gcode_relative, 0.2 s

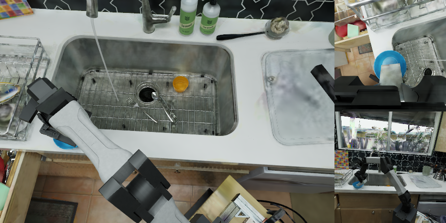R -47 501 322, -18 32 -93, 88 47 -1, 56. Camera -5 151 996, 28 29 -91, 73 -69 0

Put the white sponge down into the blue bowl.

G91 G1 X0.3 Y-0.4 Z0.1 A0.0 B0.0 C0.0 S15.6
